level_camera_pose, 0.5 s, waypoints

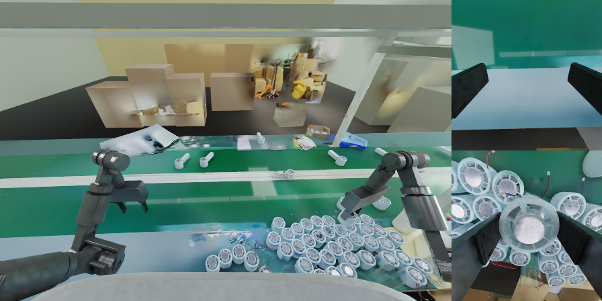R 558 641 395, 0 100 0, 94 0 34, 56. L -427 645 425, 1 100 1, 100 -1 2, 94. Base. Camera 783, 0 58 81, 100 0 0
R639660349500600500594500534056 L393661356501600501600499502094 B500500500

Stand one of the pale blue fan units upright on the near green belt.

R642665378500600502597499525052 B500500502
